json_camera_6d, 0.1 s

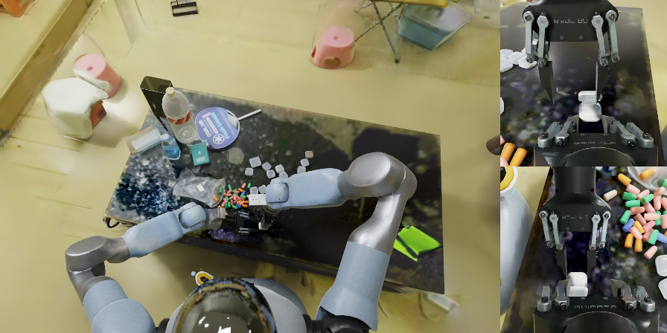R 46 208 1233, -16 41 90, -4 -91 41, 58. L 35 241 1254, 82 21 53, 3 91 -41, 35. Camera 1253, -1 -41 -91
{"right": {"position": [0.046, 0.208, 1.233], "rotation": [-0.986, -0.033, -0.165, -0.039, -0.910, 0.412], "gripper": 0.058}, "left": {"position": [0.035, 0.241, 1.254], "rotation": [0.566, -0.350, -0.747, 0.026, 0.913, -0.408], "gripper": 0.035}}

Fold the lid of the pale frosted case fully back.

{"right": {"position": [0.064, 0.202, 1.231], "rotation": [-0.986, -0.035, -0.162, -0.035, -0.912, 0.409], "gripper": 0.058}, "left": {"position": [0.035, 0.242, 1.254], "rotation": [0.566, -0.350, -0.747, 0.025, 0.912, -0.408], "gripper": 0.033}}
